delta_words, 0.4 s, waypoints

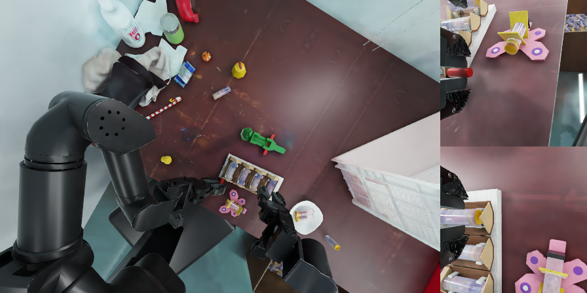R 185 718 -213, 13 96 24, -91 1 42, 22. L -5 745 -190, 63 78 -5, -72 60 35, 13. Camera 778, 0 100 -5, 100 0 0

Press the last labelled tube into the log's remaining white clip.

R left 1 down 12 tipaway 0 close 11 L left 2 down 1 near 1 tipaway 0 close 13
